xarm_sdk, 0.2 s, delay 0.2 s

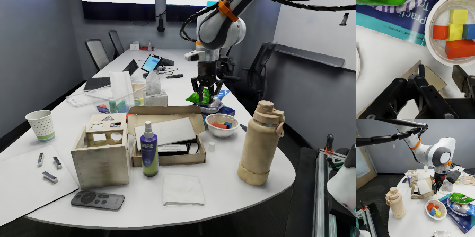R 530 -138 158, -5 -2 -100, -100 1 5, 44. Camera 189 562 449, 51 -74 -45, -82 -58 2
arm.set_servo_cartesian([529.9, -138.4, 157.6, 177.0, -1.3, -90.5])
arm.set_gripper_position(430)

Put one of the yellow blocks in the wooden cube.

arm.set_servo_cartesian([463.8, -213.3, 130.5, 179.8, 0.0, -90.4])
arm.set_gripper_position(424)
